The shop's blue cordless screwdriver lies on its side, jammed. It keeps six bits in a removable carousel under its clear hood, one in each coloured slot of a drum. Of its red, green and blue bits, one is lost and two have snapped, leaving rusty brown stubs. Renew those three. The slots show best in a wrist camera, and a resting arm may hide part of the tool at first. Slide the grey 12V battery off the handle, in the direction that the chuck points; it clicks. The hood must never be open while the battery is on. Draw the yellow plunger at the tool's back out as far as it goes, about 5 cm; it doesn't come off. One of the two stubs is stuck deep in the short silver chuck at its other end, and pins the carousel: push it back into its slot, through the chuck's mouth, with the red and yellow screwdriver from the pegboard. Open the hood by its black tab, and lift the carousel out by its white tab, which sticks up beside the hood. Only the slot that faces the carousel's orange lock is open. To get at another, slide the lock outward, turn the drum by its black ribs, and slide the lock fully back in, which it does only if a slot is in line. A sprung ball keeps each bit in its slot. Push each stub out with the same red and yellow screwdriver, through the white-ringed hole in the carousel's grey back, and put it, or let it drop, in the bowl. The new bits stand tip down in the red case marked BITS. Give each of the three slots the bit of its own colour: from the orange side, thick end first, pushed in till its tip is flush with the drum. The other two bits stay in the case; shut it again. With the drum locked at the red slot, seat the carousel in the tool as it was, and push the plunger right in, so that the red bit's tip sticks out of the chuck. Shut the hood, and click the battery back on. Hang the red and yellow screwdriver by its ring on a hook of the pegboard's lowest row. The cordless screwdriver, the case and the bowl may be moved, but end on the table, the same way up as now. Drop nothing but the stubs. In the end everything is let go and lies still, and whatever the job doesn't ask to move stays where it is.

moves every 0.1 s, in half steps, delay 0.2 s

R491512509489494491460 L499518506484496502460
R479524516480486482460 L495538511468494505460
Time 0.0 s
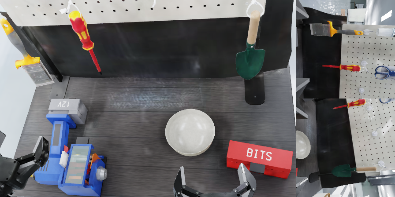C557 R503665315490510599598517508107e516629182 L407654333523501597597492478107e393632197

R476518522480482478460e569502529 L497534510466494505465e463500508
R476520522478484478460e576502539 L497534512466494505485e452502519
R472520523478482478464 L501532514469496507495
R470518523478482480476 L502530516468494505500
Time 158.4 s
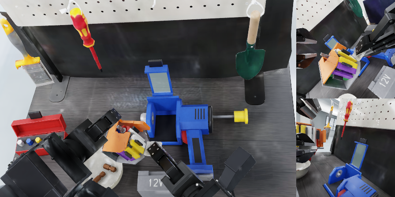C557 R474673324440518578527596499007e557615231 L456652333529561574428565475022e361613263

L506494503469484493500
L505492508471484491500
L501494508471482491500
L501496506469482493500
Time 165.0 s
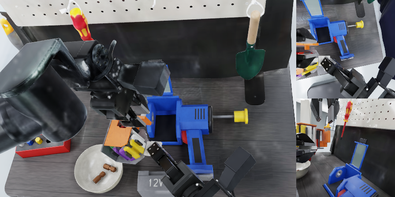C557 R474673324440518578527596499007e557615231 L470656331527596499477505403022e390604283

L489506451
L500518480
L506528497
L508536499
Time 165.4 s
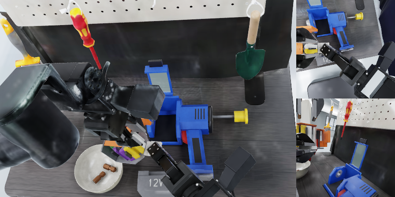C557 R474673324440518578527596499007e557615231 L468657323527596499477506403022e387607280

L510536497
L503522486502506500500
L497510474504514500500
L492504479508526499500
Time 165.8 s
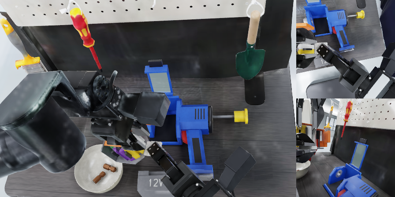C557 R474673324440518578527596499007e557615231 L469663322527596499475506403022e386609279

L490504485508532499500e464488504
L489506487508532501500
L487504489510534501500
L487504489510534501500
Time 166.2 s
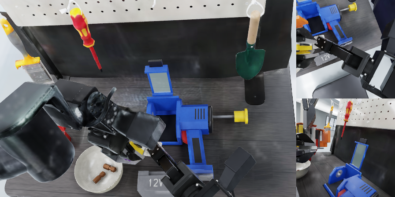C557 R474673324440518578527596499007e557615231 L468664319527596499455512411022e381608278

L485504491510532501500
L485504493510532501500
L485504493510534501500
L485504495510534501500
